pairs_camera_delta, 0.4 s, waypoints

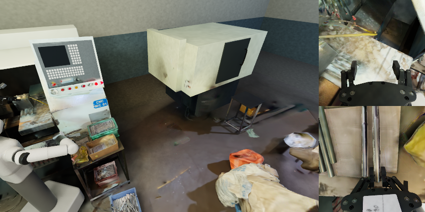R -887 422 1680, 25 53 81, 51 63 -58, 13. L -1362 -69 1503, 41 5 91, 86 30 -40, 68. Camera 1383, 0 -80 -60

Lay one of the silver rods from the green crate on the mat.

R: position x=-1 y=+8 z=+8 rotation rx=+0.4 ry=+0.0 rz=+0.1 grip=-13 | L: position x=+0 y=+0 z=+0 grip=+1
